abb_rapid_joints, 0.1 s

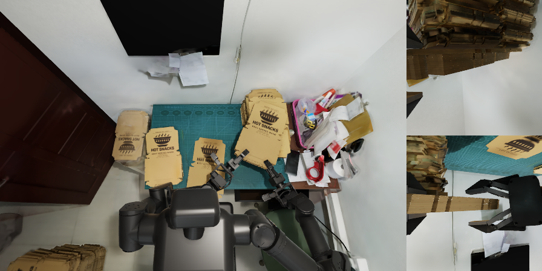R joints 68 -49 -34 -115 47 -24 -34, 294 -370 198, 89 45 -1, 1 0 100, 21. L joints -23 4 -81 -94 105 -34 -1, 354 -264 205, 66 -74 11, -10 6 99, 58. Camera 65 -36 1237, 36 1 -93, 0 -100 -1
T_ROB_R: MoveAbsJ [67.9,-48.9,-33.9,-115.0,47.3,-24.1,-34.0], vmax, fine, tool0;
T_ROB_R: g_MoveTo 21.1;
T_ROB_L: MoveAbsJ [-23.4,4.4,-81.3,-94.2,104.6,-34.2,-0.8], vmax, fine, tool0;
T_ROB_L: g_MoveTo 57.6;

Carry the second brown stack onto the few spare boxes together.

T_ROB_R: MoveAbsJ [68.4,-52.9,-36.6,-108.3,47.2,-30.9,-38.3], vmax, fine, tool0;
T_ROB_R: g_MoveTo 0.0;
T_ROB_L: MoveAbsJ [-21.3,9.0,-82.8,-100.3,102.2,-36.0,0.5], vmax, fine, tool0;
